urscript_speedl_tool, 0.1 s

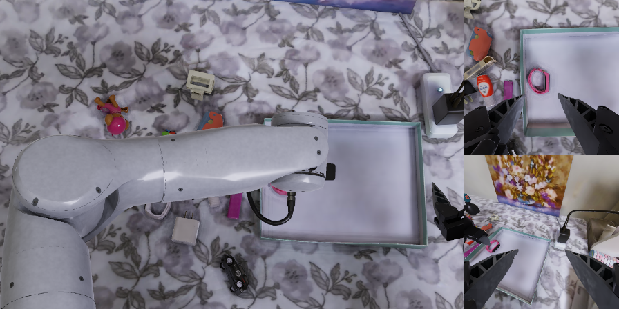R 347 885 254, -20 56 80, 97 -2 26, 78. L 95 1017 291, 1 99 14, 100 0 -5, 56. Camera 1091, 0 95 32, 100 0 0

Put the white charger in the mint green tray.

speedl(in_tool([0.000, 0.000, 0.000, 0.00, 0.00, 0.00]), a=5) # right
rq_move(0) # right
speedl(in_tool([-0.048, -0.117, -0.007, 0.00, 0.00, 0.00]), a=5) # left
rq_move(70) # left
